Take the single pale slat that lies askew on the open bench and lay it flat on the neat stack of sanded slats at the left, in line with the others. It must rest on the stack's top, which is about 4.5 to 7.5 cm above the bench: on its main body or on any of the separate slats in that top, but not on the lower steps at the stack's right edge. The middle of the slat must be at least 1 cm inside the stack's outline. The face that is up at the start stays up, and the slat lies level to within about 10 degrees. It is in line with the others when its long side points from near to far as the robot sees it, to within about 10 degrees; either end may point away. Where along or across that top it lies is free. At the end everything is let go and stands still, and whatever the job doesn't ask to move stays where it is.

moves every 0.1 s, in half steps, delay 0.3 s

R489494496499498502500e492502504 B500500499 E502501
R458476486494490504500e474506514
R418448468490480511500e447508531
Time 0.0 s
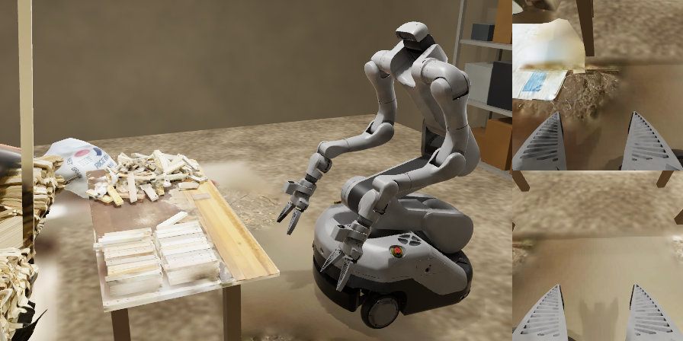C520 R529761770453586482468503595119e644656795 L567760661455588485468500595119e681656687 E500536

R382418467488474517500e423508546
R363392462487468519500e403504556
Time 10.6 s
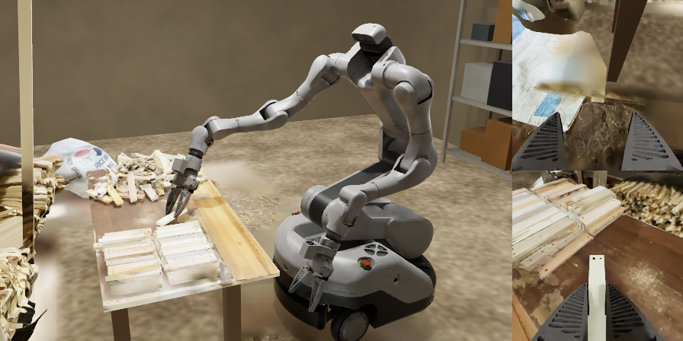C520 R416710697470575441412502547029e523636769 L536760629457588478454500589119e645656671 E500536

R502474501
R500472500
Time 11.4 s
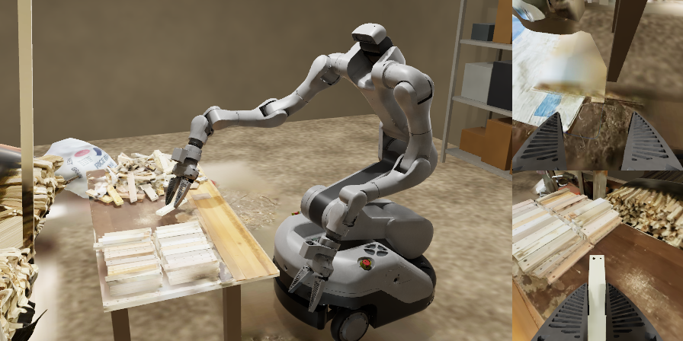C520 R416699698470575441412502547029e522635771 L536760629457588478454500589119e645656671 E500536

R499494497
R498496499
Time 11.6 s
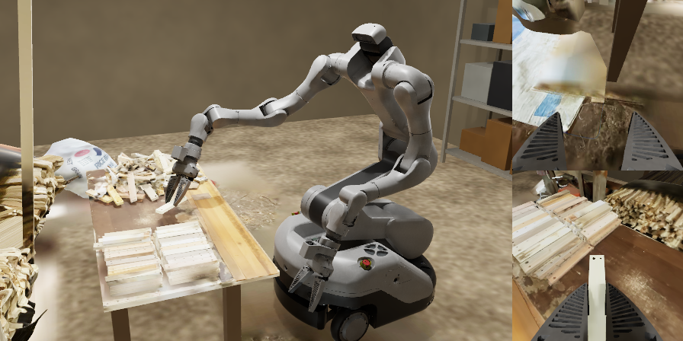C520 R416698698470575441412502547029e522635772 L536760629457588478454500589119e645656671 E500536

R498496499
R499496497
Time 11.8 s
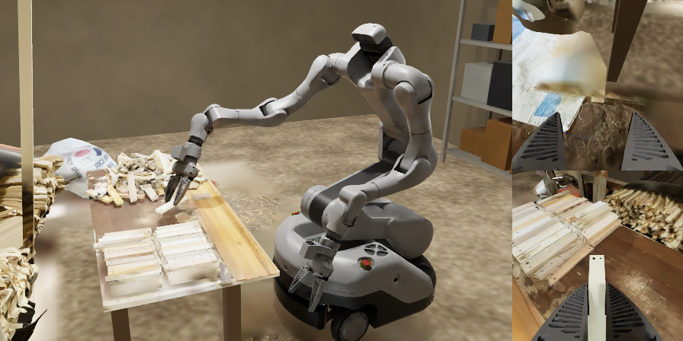C520 R416698698470575441412501547029e522635772 L536760629457588478454500589119e645656671 E500536

R499496497
hold
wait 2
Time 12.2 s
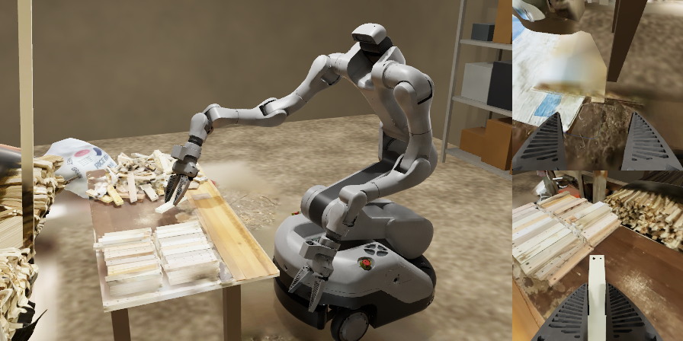C520 R416697697470575441412502547029e522635772 L536760629457588478454500589119e645656671 E500536

hold
R499500497e501500498
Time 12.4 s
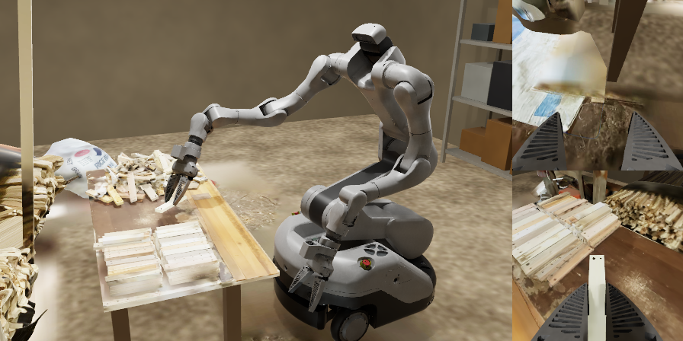C520 R416697697470575441412502547029e521635772 L536760629457588478454500589119e645656671 E500536

R495500488497502501490e501500494
R489498474496506503490e503502486
R482494461495510506490e506502476
R479494449495512506490e508502468
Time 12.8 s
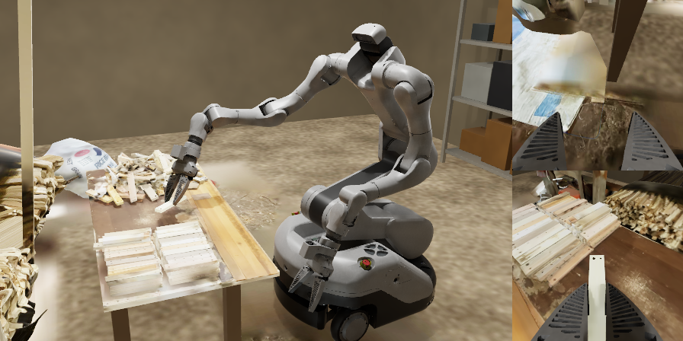C520 R416697697470575441412502547029e521635771 L536760629457588478454500589119e645656671 E500536

R480496442493514505490e509502462
R479494435493516505490e511500456
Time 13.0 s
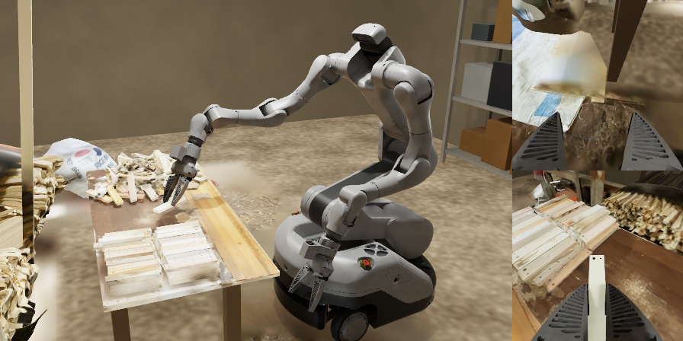C520 R414697694467573441413502550029e522635770 L536760629457588478454500589119e645656671 E500536

R482492430492518507490e514500451
R484488426492520507490e516498447
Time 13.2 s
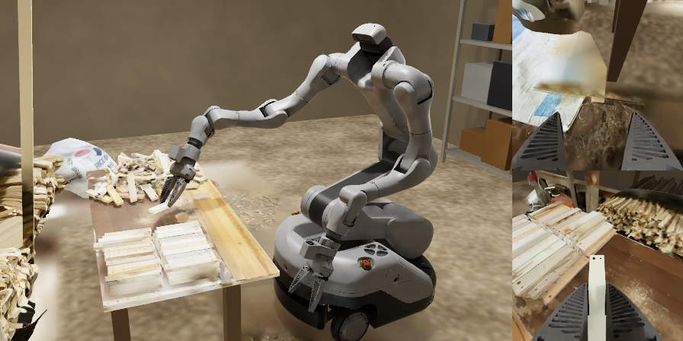C520 R412696690463571441416501554029e522635766 L536760629457588478454500589119e645656671 E500536

R490488427491522504490e517496446
R495488427492524503490e517492441
